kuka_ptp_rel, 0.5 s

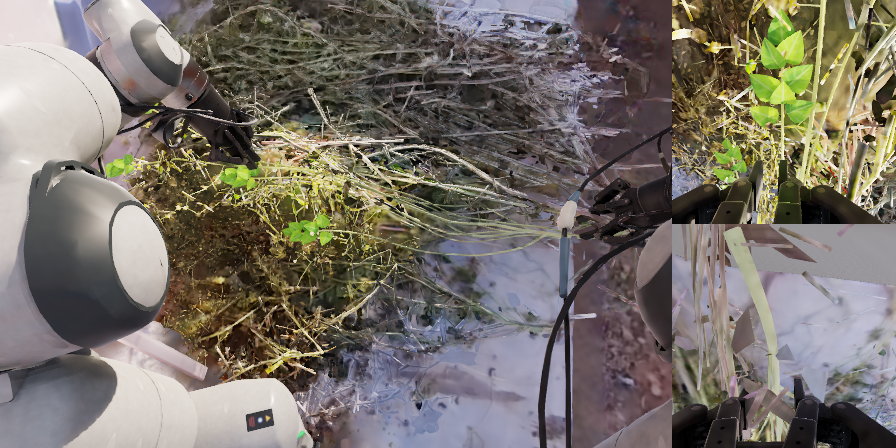R joints -8 21 -19 -116 37 109 34, 502 -334 146, -7 57 -82, -99 -12 0, 36. L joints 25 3 -2 -120 -20 109 -58, 481 337 266, -8 -38 -92, 100 -3 -7, 17. Camera 65 -4 915, 42 19 -89, 22 -97 -11

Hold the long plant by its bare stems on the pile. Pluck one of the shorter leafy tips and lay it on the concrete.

R: PTP_REL {A1 1.32, A2 2.65, A3 2.52, A4 -3.25, A5 3.48, A6 6.10, A7 -1.57}
R: GRIP(35.6)
L: PTP_REL {A1 -1.11, A2 3.39, A3 -0.72, A4 -4.24, A5 -1.83, A6 7.91, A7 0.69}
L: GRIP(17.6)
